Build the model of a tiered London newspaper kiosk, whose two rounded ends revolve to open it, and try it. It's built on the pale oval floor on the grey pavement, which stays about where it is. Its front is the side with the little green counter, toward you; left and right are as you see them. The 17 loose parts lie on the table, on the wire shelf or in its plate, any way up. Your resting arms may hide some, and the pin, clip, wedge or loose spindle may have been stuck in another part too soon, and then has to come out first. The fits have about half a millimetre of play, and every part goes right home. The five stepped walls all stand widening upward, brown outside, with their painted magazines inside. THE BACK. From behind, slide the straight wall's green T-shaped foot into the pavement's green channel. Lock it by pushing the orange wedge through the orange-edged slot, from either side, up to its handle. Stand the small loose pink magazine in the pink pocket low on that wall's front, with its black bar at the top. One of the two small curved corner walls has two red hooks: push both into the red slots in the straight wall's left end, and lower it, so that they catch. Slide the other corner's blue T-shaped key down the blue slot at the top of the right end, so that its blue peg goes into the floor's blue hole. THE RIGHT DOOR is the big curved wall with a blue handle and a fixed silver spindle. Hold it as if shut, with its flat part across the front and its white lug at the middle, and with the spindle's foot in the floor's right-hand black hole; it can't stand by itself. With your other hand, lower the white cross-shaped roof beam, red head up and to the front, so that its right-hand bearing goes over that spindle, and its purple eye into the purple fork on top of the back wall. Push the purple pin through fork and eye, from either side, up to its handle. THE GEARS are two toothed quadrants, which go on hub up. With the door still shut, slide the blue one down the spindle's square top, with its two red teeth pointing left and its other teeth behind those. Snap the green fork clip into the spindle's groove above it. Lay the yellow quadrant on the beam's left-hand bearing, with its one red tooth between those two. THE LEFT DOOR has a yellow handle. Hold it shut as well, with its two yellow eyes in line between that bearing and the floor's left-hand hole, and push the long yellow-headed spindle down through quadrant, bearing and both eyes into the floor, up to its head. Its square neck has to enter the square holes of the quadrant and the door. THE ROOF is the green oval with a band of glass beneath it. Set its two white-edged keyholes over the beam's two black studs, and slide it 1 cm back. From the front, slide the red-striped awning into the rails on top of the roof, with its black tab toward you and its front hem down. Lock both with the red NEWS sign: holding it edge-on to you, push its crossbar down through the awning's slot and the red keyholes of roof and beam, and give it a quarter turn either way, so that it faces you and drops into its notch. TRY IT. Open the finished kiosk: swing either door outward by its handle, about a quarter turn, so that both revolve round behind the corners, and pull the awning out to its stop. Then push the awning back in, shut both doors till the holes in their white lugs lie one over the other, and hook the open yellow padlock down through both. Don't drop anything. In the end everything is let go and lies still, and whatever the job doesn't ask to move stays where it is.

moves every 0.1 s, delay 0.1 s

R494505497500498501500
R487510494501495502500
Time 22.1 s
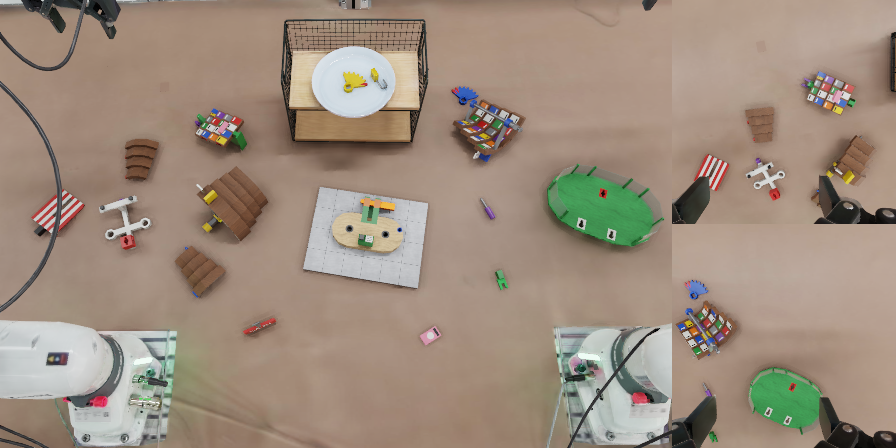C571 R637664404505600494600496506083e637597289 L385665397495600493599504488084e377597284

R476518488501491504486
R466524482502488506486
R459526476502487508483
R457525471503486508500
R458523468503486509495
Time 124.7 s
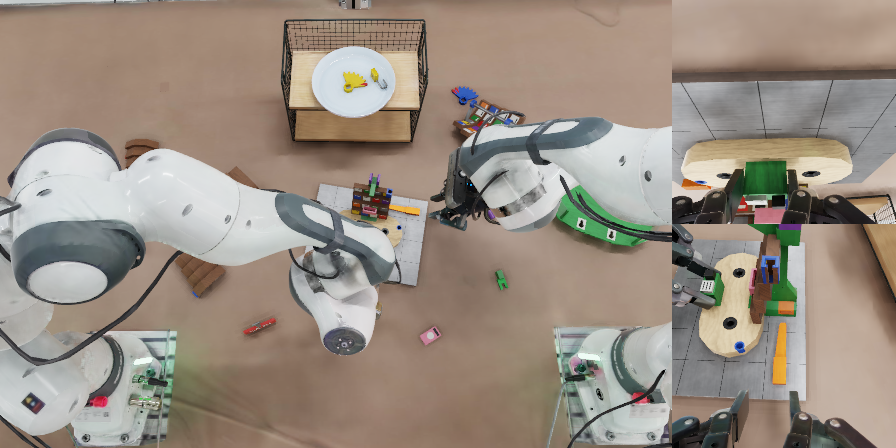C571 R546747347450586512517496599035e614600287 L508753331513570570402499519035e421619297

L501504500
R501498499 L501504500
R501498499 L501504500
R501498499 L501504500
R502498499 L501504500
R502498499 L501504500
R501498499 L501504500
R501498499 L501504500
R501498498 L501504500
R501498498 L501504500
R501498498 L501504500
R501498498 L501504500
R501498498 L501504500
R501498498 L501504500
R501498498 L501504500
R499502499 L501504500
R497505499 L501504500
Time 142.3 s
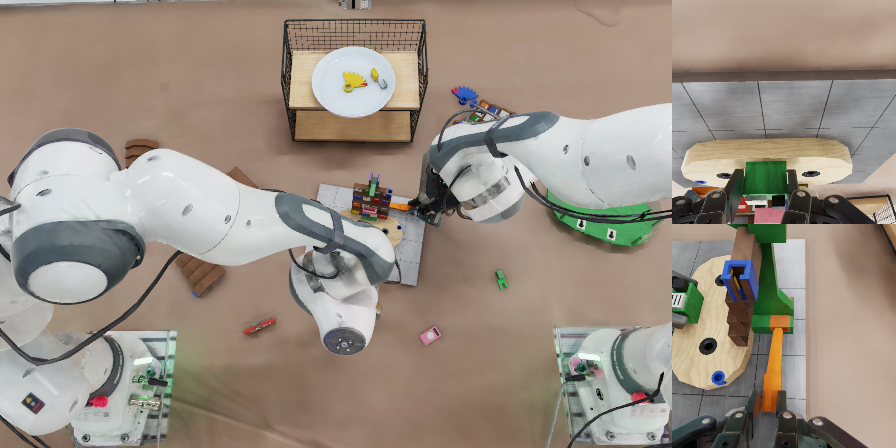C571 R535756350449586507516502599015e604608296 L508753331513570570402499519035e421619297

R497501502 L501504500
R497501502 L501504500
R497501502 L501504500
R496501502 L501504500
R497501502 L501504500
R498501502 L501504500
R499502502 L501504500
R502502502 L501504500
R504502502 L501504500
R505502502 L501504500
R506503502 L501504500
R506503502 L501504500
R506503502 L501504500
R506503502 L501504500
R506503502 L501504500
R506503501 L501504500
R505503500 L501504500
R502503499 L501504500
R500503498 L501504500
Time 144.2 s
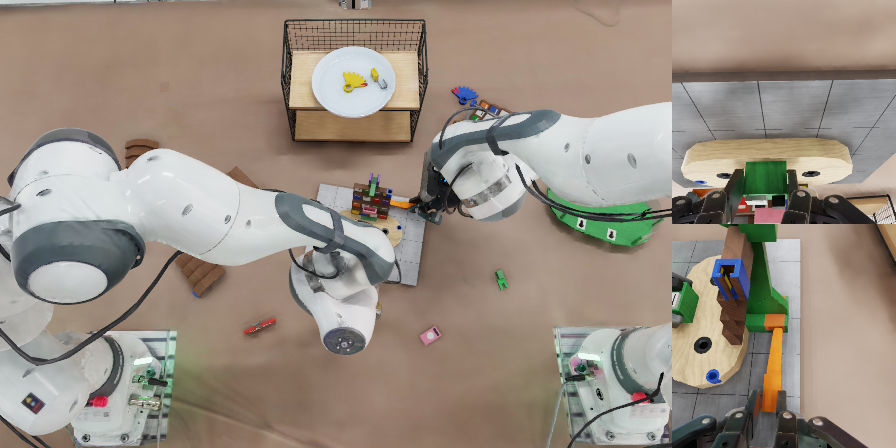C571 R536756351449586507517502599015e604608296 L508753331513570570402500519035e421619297

R499503497 L501504500
R497502498 L501504500
R496502498 L501504500
R495502499 L501504500
R495502499 L501504500
R495502499 L501504500
R495502498 L501504500
R496502498 L501504500
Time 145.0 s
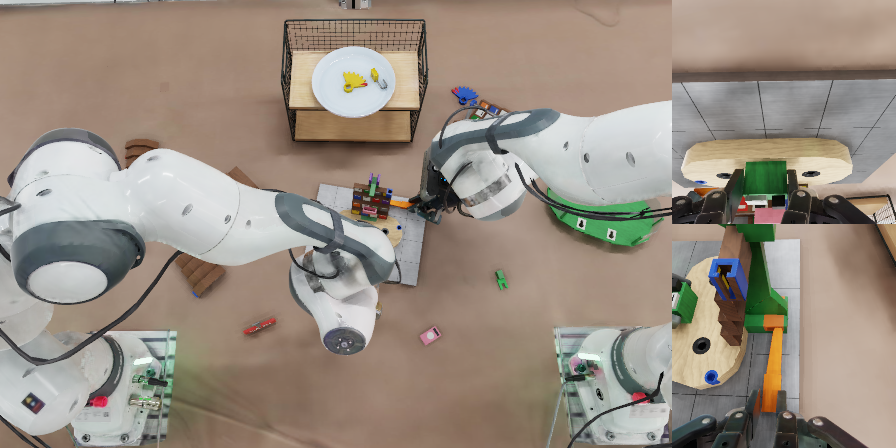C571 R535757351449586507516502599015e604608297 L508753331513570570402500519035e421619297

R496502497 L501504500
R496502497 L501504500
R497502498 L501504500
R497501498 L501504500
L501504500
L501504500
L501504500
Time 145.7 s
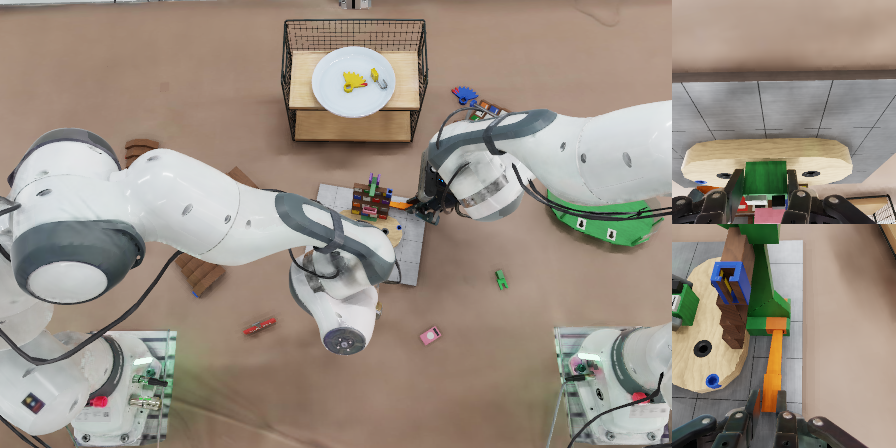C571 R534757351449585507516502599015e603609297 L508753331513570570402500519035e421619297

L501504500
L501504500
R498500501 L501504500
R496500501 L501504500
R494500502 L501504500
R492500503 L501504500
R491499503 L501504500
R492499503 L501504500
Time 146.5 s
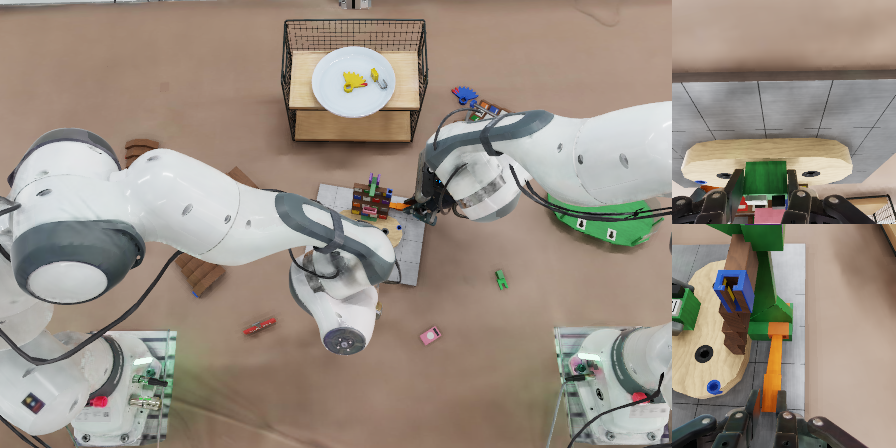C571 R532757351448585506515502599015e602609297 L508753331513570570402500519035e421619297

R492499503 L501504500
R491499504 L501504500
R491499503 L501504500
R489499504 L501504500
R487498504 L501504500
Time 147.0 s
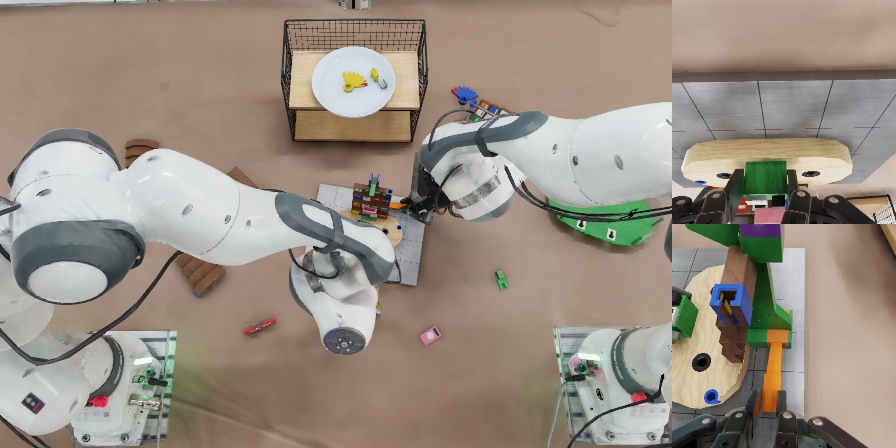C571 R530757351448585507516501599015e601610297 L508753331513570570402500519035e421619297

R487498504 L501504500
R485498504 L501504500
R483498504 L501504500
R483498504 L501504500
R484498504 L501504500
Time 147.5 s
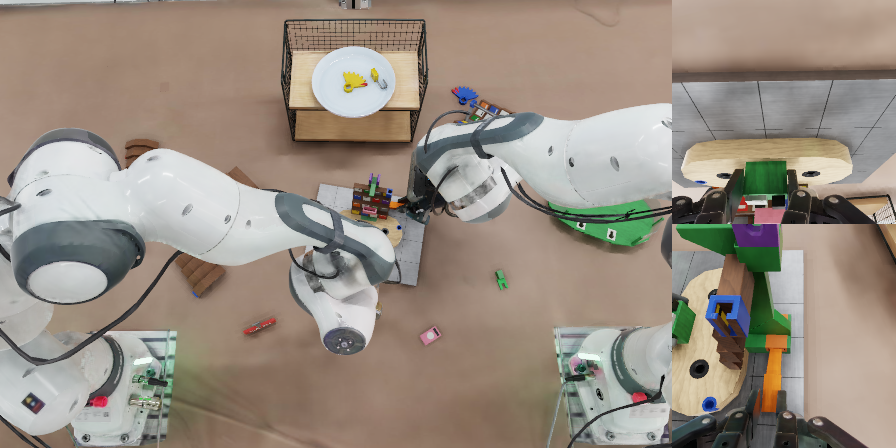C571 R529757351449586507516501599015e601610297 L508753331513570570402500519035e421619297

R500500500 L501504500
L501504500
L501504500
L501504500
L501504500
R500499500 L501504500
R499499501 L501504500
R497498501 L501504500
R495498502 L501504500
R493498502 L501504500
R492499503 L501504500
R490499503 L501504500
R489499503 L501504500
R488499504 L501504500
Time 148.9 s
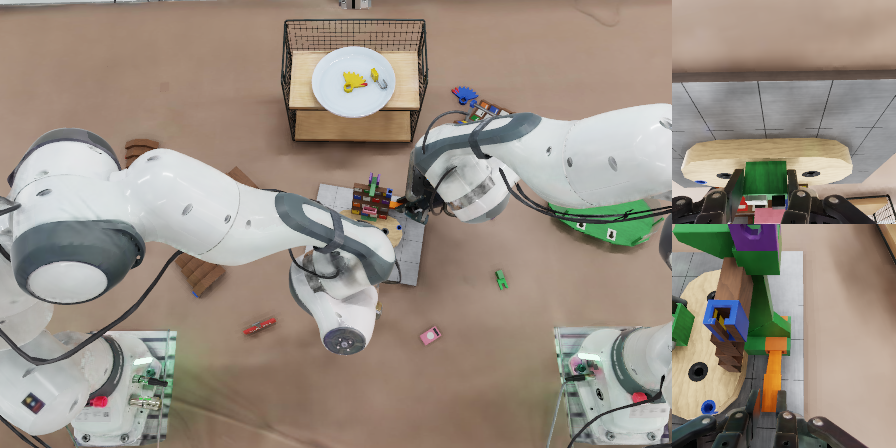C571 R528757352449586507516501599015e600610298 L508753331513570570402500519035e421619297

R489499503 L501504500
R490499503 L501504500
R493499502 L501504500
R495499502 L501504500
R496499501 L501504500
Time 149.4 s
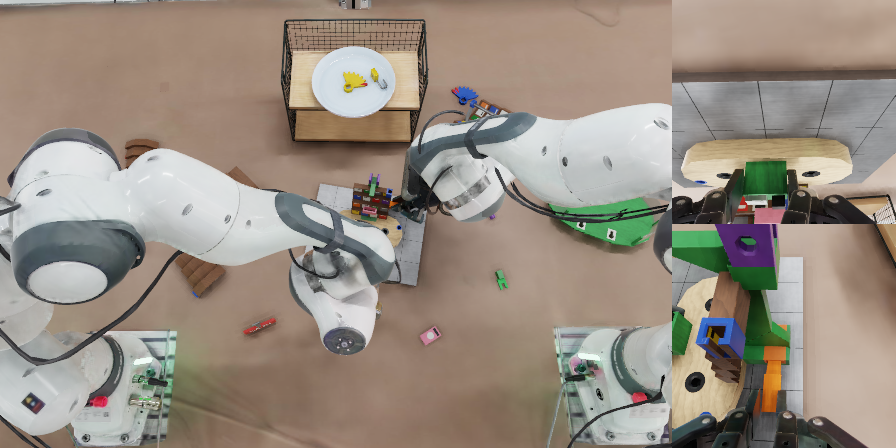C571 R526757352448585507516501599015e599611298 L508753331513570570402500519035e421619297

R497499501 L501504500
R497499501 L501504500
R498499501 L501504500
R498499501 L501504500
R498499501 L501504500
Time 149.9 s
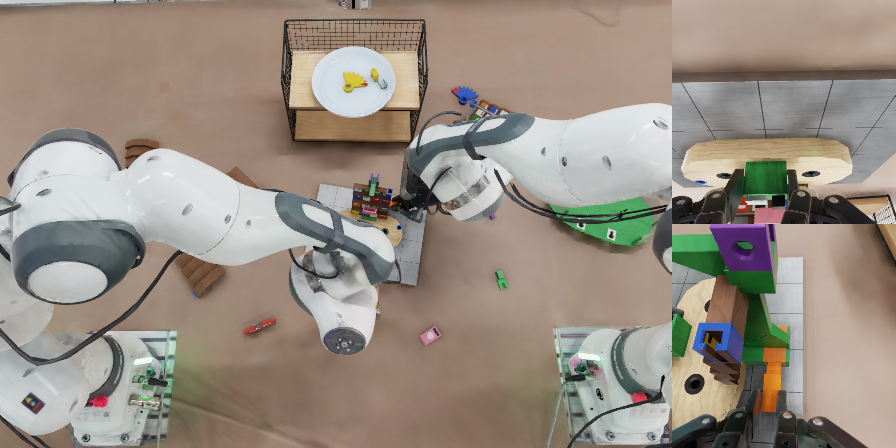C571 R526757352449586507516502599015e599611298 L508753331513570570402500519035e421619297

R496499502 L501504500
R494498502 L501504500
R492498503 L501504500
R489499503 L501504500
R487499504 L502504499
